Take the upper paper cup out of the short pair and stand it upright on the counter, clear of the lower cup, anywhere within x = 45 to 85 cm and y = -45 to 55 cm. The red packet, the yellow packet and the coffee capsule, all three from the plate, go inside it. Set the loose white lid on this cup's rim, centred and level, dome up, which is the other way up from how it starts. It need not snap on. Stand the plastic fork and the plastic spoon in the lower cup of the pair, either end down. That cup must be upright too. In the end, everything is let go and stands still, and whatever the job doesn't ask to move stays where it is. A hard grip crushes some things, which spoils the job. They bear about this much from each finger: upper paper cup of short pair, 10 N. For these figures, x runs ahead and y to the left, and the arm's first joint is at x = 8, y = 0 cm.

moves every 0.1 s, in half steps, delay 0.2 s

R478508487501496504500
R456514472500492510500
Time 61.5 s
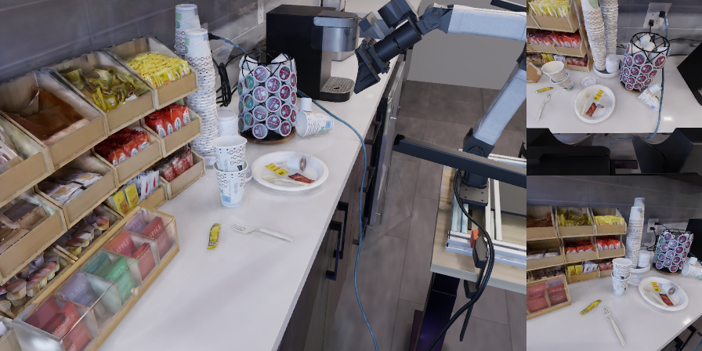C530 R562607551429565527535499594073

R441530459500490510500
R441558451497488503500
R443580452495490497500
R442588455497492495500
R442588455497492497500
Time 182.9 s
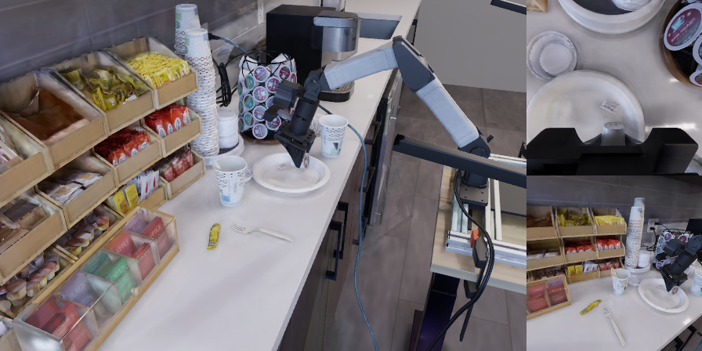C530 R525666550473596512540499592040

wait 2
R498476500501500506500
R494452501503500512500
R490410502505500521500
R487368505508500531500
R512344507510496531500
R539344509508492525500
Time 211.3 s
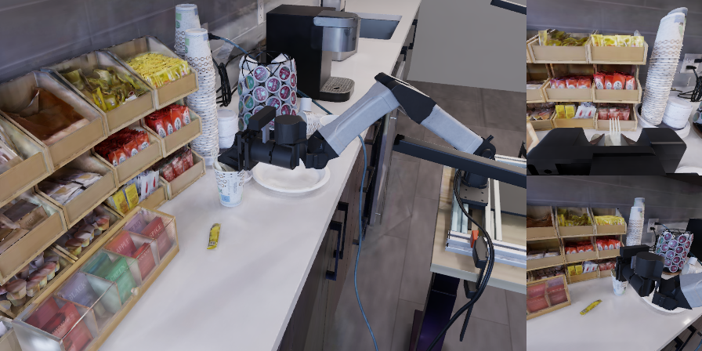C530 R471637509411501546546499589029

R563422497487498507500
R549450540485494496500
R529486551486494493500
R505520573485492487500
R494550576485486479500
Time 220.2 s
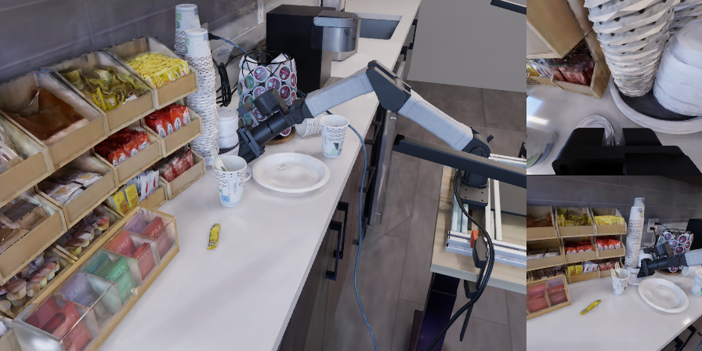C530 R478669549419558496514527595002

R488496495
R490496494
R490496494
R490496494
R492496494
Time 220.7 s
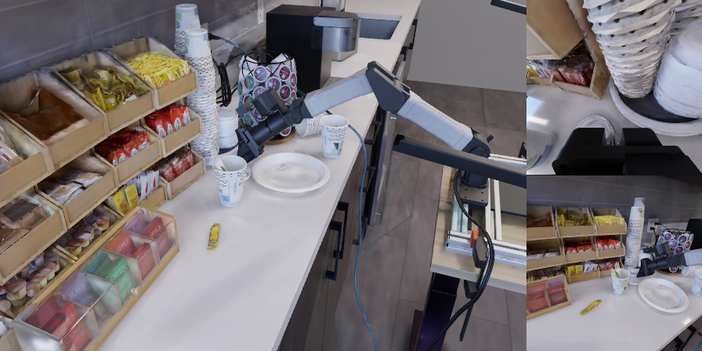C530 R477669550419558496514527595002

R495496495
R497496497
R498498499
R498496500
R498496500
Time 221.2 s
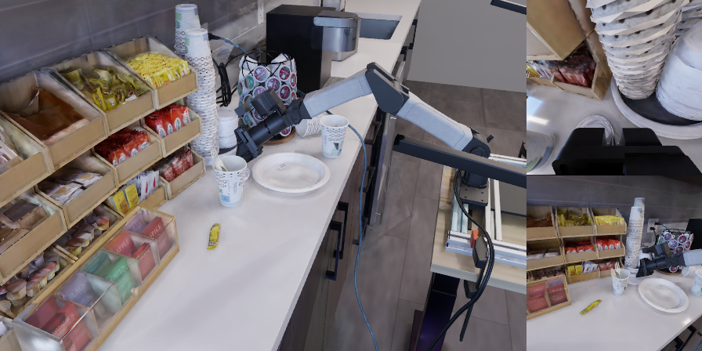C530 R476669549418558496514527595002

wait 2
R496488501
R494476501501500504500
R490460502502500508500
R490448502502500510500
R491424504503500514500
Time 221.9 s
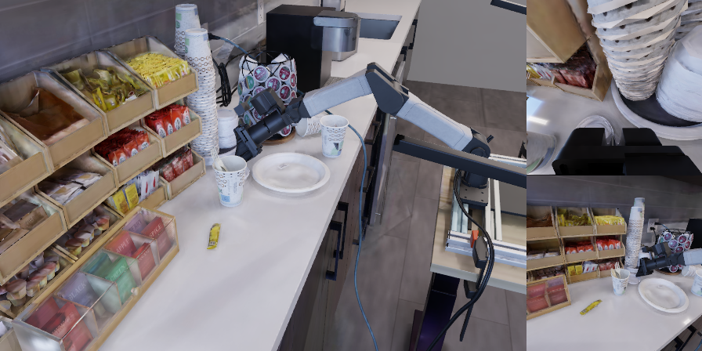C530 R476668549419558496514527595002

R494402508504500517500
R514366513506500525500
R533328517510500531500
R530346515509500527500
R535358500519494526500
R547388489527490524500
R562422475538484520500
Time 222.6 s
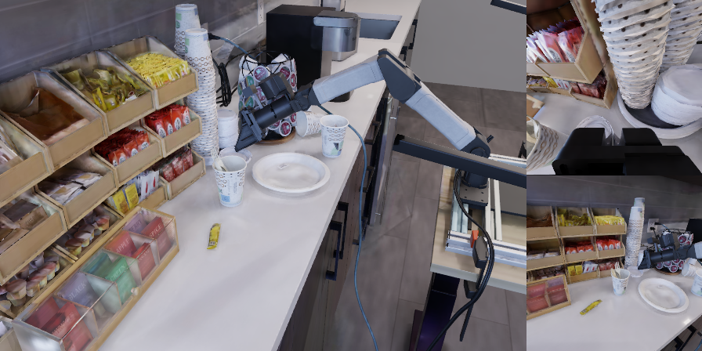C530 R477651549412548497511525596002

R560430469544482520500
R557432457550480521500
R555428454552478520500
R555432456552480520500
R554436460553480522500
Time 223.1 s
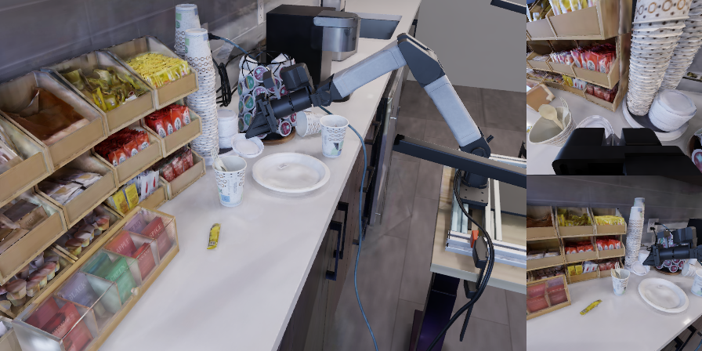C530 R486640543407537497499505600002

R552446459553482522500
R551456457553482522500
R550464453555482522500
R550468453554482520500
R548470451554482520500
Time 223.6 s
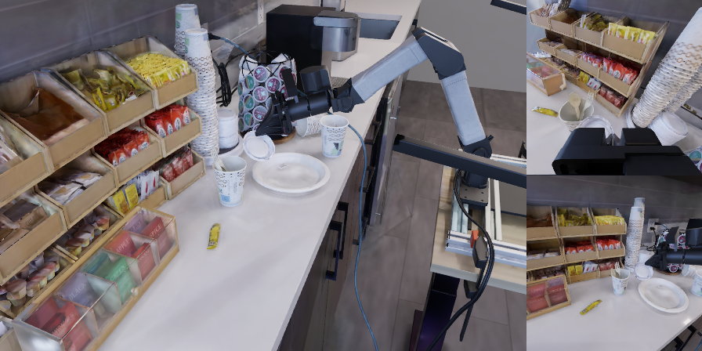C530 R493633532403525493487475596002

R546470452553484522500
R545472450553484522500
R545478450553484522500
R543480450555484522500
R543482450555484522500
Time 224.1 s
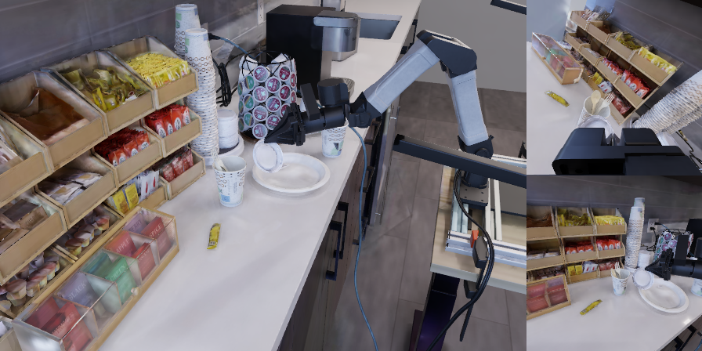C530 R499633520402516486479446581002

R543482448555484524500
R542484446553484524500
R543490448553484522500
R541500449554484520500
R539508447554484520500
